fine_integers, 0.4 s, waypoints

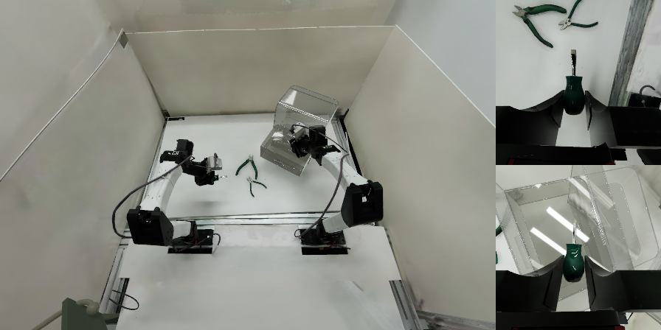R 398 -206 164, 69 38 -62, 59 -78 18, 34. L 228 203 171, 14 -65 -74, -98 -19 -1, 34. Camera -182 20 954, 52 2 -85, 0 -100 -2
39832,-20639,16376,-25401,-9753,-13069,3421,22827,20312,17135,19836,-16473,7743,3369

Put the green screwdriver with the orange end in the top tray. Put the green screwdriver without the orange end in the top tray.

40320,-20980,13132,-25411,-9800,-12815,0,26108,15216,17927,21986,-13864,8863,0
